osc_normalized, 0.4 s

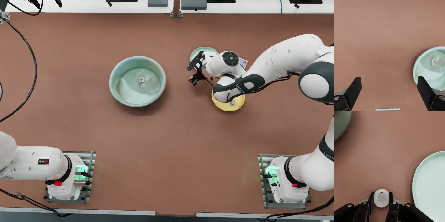R 503 -100 20, 25 33 -91, 80 -60 0, 32. L 612 523 417, 3 -5 -100, 1 -100 5, 89. Camera -55 37 1038, 33 1 -94, 1 -100 -1

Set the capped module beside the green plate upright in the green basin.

[-0.022, 0.106, 0.386, 0.004, 0.003, 0.015, 0.56, 0.000, 0.000, 0.000, 0.000, 0.000, 0.000, -1.00]
